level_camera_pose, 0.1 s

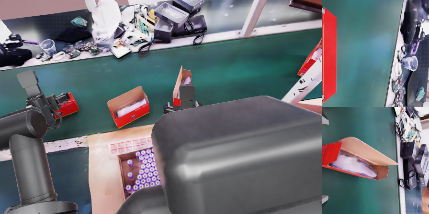R 81 749 436, -1 60 80, 100 -2 3, 98. L -421 739 446, -30 71 64, 90 0 43, 107. Camera 852, 0 87 49, 100 0 0
R520687359499560580600498503098 L395685361470571564590500543107

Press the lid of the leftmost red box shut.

R521687359498560580600498505099 L395684361470571564590500543107
